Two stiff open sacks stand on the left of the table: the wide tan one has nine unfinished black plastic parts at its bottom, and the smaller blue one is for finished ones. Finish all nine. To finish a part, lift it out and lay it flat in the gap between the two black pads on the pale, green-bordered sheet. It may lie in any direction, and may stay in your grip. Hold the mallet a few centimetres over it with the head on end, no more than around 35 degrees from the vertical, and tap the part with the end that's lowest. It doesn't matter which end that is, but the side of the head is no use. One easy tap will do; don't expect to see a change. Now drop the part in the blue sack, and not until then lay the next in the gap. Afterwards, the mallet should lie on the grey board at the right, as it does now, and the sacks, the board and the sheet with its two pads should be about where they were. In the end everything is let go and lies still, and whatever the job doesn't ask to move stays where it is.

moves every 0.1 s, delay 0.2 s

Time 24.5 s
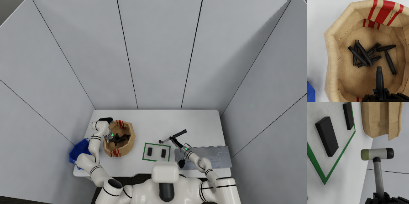C557 R519844386441535572471407521013e581780286 L417830374507600506599493493015e403751316

L495484488502532503500
L495484487502532504500
L494483487501531504500e492495493
L496489492500517502500e496498497
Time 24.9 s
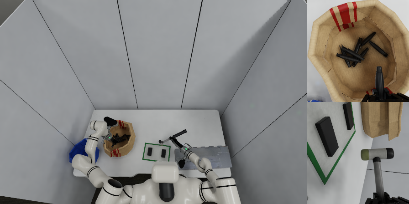C557 R519844386441535572471407521013e581780286 L415824368505600506584498446015e399749314

L498497498500503501500
hold
hold
hold
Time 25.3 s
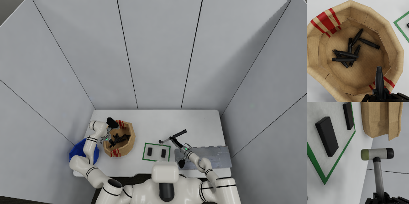C557 R519844386441535572471407521013e581780286 L414822367504600505575500433015e398748313

L514499500
L530499499
L551500500
L562500500
L568502500500503499500
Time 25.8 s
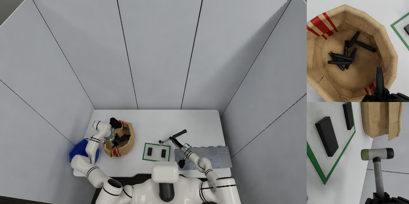C557 R519844386441535572471407521013e581780286 L422822366503600505576501435015e401749315

L568504500499503500500
Re504498504 L567510500
Re505498504 L567515501
R503499503 L562525500
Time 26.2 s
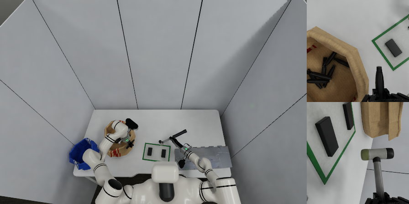C557 R518844386440535572471407521013e581780286 L448824364503600504576500434015e413754322

R503500502 L560531499
L553540498
L549546499
L544549498
